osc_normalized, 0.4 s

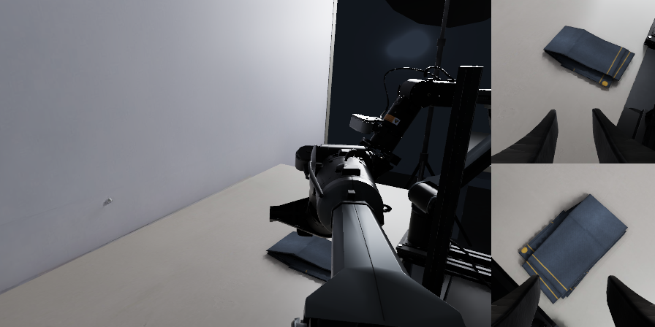R 135 -177 227, 37 33 -87, 67 -74 0, 59. L 95 136 233, 38 -66 -64, -87 -50 0, 30. Camera -127 648 513, 56 -77 -30, -81 -59 0

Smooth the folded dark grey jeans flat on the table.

done
